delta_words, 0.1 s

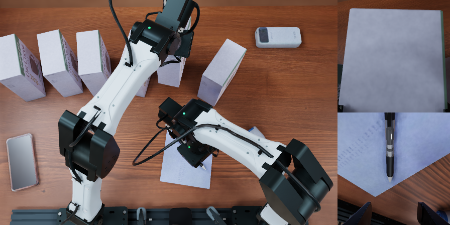R 90 827 141, 18 97 -17, 75 -2 66, 45. L 10 697 440, 12 84 53, 97 0 -23, 61. Camera 911, -1 95 31, 100 1 0

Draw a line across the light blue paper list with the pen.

R left 1 near 3 tipnear 1 cw 1 tipleft 1 close 1 L right 6 up 4 away 1 cw 1 tipright 1 close 41
